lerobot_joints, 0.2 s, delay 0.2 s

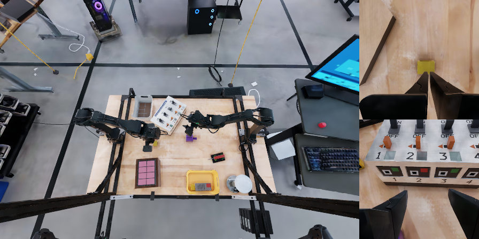R joints -7 97 52 4 13 14, 97 -23 107, 32 68 -66, 90 -43 -1, 51. L joints -5 79 48 -45 -2 -4, -27 193 93, 0 -25 -97, -100 2 -1, 0. Camera -296 20 1054, 40 0 -91, 1 -100 0
{"right_j1.pos": -6.5, "right_j2.pos": 97.4, "right_j3.pos": 51.9, "right_j4.pos": 3.7, "right_j5.pos": 13.0, "right_j6.pos": 14.1, "right_grip.pos": 64, "left_j1.pos": -5.1, "left_j2.pos": 78.8, "left_j3.pos": 48.1, "left_j4.pos": -45.2, "left_j5.pos": -1.8, "left_j6.pos": -4.0, "left_grip.pos": 0}

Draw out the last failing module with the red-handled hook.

{"right_j1.pos": 14.2, "right_j2.pos": 78.1, "right_j3.pos": 39.8, "right_j4.pos": -8.3, "right_j5.pos": 16.4, "right_j6.pos": 20.3, "right_grip.pos": 65, "left_j1.pos": -5.1, "left_j2.pos": 78.8, "left_j3.pos": 48.1, "left_j4.pos": -45.2, "left_j5.pos": -1.8, "left_j6.pos": -4.0, "left_grip.pos": 0}
